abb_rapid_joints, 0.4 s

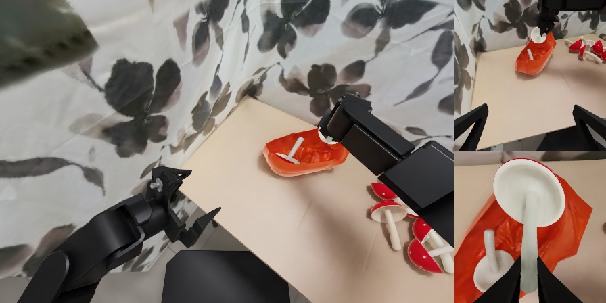R joints -34 30 46 -76 -47 -64 71, 591 -317 157, 17 -18 -97, -57 -82 6, 16. L joints -22 -21 -12 128 21 -28 -38, 355 71 288, 58 -70 -42, -77 -64 0, 99. Torso joints 0. Base. Camera 219 24 688, 50 -1 -86, 1 -100 2
T_ROB_R: MoveAbsJ [-34.3,29.7,46.4,-75.6,-47.3,-64.1,70.7], vmax, fine, tool0;
T_ROB_R: g_MoveTo 16.3;
T_ROB_L: MoveAbsJ [-22.0,-20.7,-11.8,128.3,20.6,-27.6,-37.7], vmax, fine, tool0;
T_ROB_L: g_MoveTo 99.0;
Set_torso [0.0];
Set_base [0.0,0.0,0.0];

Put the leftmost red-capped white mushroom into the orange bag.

T_ROB_R: MoveAbsJ [-32.7,27.5,44.3,-70.7,-48.5,-61.0,66.2], vmax, fine, tool0;
T_ROB_R: g_MoveTo 1.0;
